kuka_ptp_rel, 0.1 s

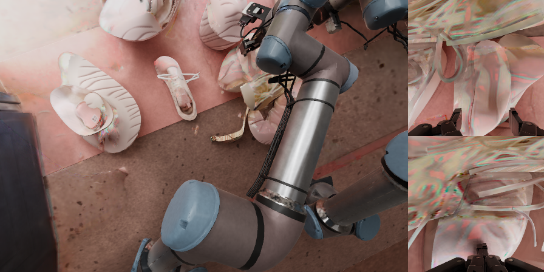R joints 77 -40 62 -96 -71 -17, 747 -275 131, -18 37 -91, 0 93 38, 0. L joints 50 -36 47 -102 -92 -44, 720 -105 177, 0 -3 -100, -9 100 -3, 64. Camera 547 210 795, -15 -9 -98, -25 -96 12

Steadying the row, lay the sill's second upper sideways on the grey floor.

R: PTP_REL {A1 0.00, A2 0.07, A3 -0.13, A4 0.06, A5 0.00, A6 0.00}
L: PTP_REL {A1 0.02, A2 0.13, A3 0.34, A4 -0.48, A5 0.00, A6 0.02}
L: GRIP(64.2)
